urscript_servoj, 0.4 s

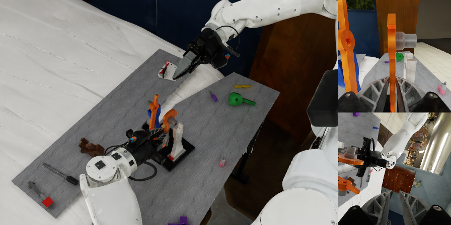R joints 39 -32 -47 -103 -25 -40 -27, 427 -43 480, 12 96 -26, -26 29 92, 18. L joints 33 -43 -15 -77 -60 -12 -67, 415 28 288, -16 -97 -20, -99 17 -1, 8. Camera 108 450 1038, 36 -52 -78, -82 -57 0
servoj([0.6764, -0.5585, -0.8274, -1.8031, -0.4380, -0.6961, -0.4629]) # right
rq_move(199) # right
servoj([0.5755, -0.7438, -0.2680, -1.3372, -1.0482, -0.2009, -1.1763]) # left
rq_move(230) # left

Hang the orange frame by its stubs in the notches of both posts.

servoj([0.6778, -0.5591, -0.8291, -1.8031, -0.4376, -0.6957, -0.4642]) # right
servoj([0.6120, -0.7625, -0.3110, -1.3555, -1.0118, -0.1737, -1.1647]) # left
rq_move(255) # left
